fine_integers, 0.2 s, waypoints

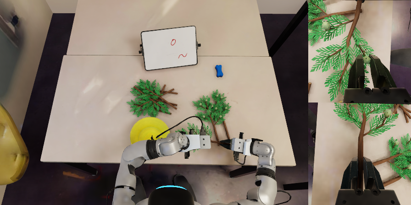R 283 -229 71, 26 79 -56, 96 -14 25, 8. L 266 -111 101, 15 -50 -85, -99 -5 -15, 11. Camera 59 41 1008, 40 3 -92, 3 -100 -1
28295,-22906,7127,-17365,-17226,-11627,838,26583,-11096,10103,19868,-19672,6970,1070

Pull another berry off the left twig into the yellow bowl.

28298,-22893,7120,-17369,-17227,-11633,0,28030,-7716,10753,20520,-18721,6810,924
